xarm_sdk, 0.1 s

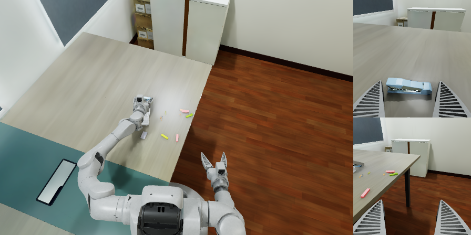R 358 -240 103, 91 6 -40, 7 -100 -1, 111. L 790 213 19, 87 3 -49, 3 -100 -1, 111. Camera -126 -36 1244, 53 1 -85, 5 -100 2
right.set_servo_cartesian([358.3, -239.9, 102.6, -179.3, -66.2, 3.1])
right.set_gripper_position(783)
left.set_servo_cartesian([790.4, 213.1, 19.4, -179.4, -60.6, 1.1])
left.set_gripper_position(789)

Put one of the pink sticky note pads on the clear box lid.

right.set_servo_cartesian([358.1, -239.7, 102.3, -179.3, -66.1, 3.1])
right.set_gripper_position(795)
left.set_servo_cartesian([785.3, 202.0, 43.8, -180.1, -60.8, 1.7])
left.set_gripper_position(790)
